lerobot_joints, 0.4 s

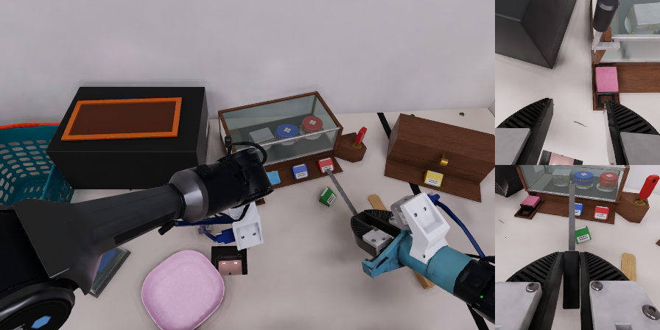R joints -19 69 -6 -68 -41 35, 271 -219 220, 77 40 -50, 46 -89 0, 18. L joints -52 109 -78 34 54 97, 350 28 218, 50 10 -86, 22 -98 1, 60. Camera -15 15 752, 63 -4 -77, -6 -100 0
{"right_j1.pos": -19.2, "right_j2.pos": 68.6, "right_j3.pos": -6.5, "right_j4.pos": -68.0, "right_j5.pos": -41.5, "right_j6.pos": 35.3, "right_grip.pos": 19, "left_j1.pos": -51.9, "left_j2.pos": 109.5, "left_j3.pos": -77.9, "left_j4.pos": 34.0, "left_j5.pos": 54.0, "left_j6.pos": 97.4, "left_grip.pos": 63}

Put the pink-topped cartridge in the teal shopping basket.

{"right_j1.pos": -19.2, "right_j2.pos": 68.6, "right_j3.pos": -6.5, "right_j4.pos": -68.0, "right_j5.pos": -41.5, "right_j6.pos": 35.3, "right_grip.pos": 0, "left_j1.pos": -50.6, "left_j2.pos": 125.5, "left_j3.pos": -97.2, "left_j4.pos": 32.3, "left_j5.pos": 56.6, "left_j6.pos": 101.2, "left_grip.pos": 64}
